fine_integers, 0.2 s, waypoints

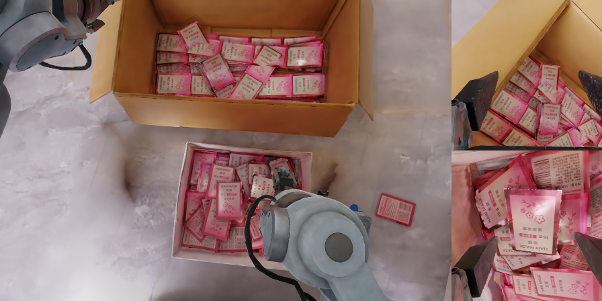R 292 -73 107, 15 6 -99, -98 15 -14, 75. L 613 214 280, 54 4 -84, 53 -79 31, 75. Camera 302 1 713, 14 4 -99, 1 -100 -4
29155,-7311,10667,-19510,22568,-835,7490,61313,21441,27976,27177,9487,8178,7538

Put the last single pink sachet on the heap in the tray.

29076,-10880,13739,-19487,22577,-838,7598,61309,21462,27975,27184,9449,8171,7632
